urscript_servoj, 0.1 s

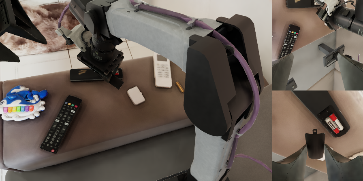R joints 24 117 93 -57 -1 -18, 363 -78 72, 14 8 -99, 67 -74 3, 31. L joints -4 106 109 -73 37 -10, 362 95 246, 22 -62 -75, -9 -78 62, 82. Camera 68 5 578, 39 -26 -88, -30 -94 15
servoj([0.4148, 2.0382, 1.6270, -0.9971, -0.0227, -0.3193]) # right
rq_move(164) # right
servoj([-0.0738, 1.8511, 1.8989, -1.2786, 0.6509, -0.1742]) # left
rq_move(16) # left

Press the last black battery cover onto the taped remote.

servoj([0.4035, 2.0662, 1.6882, -1.0330, -0.0487, -0.5911]) # right
rq_move(177) # right
rq_move(14) # left
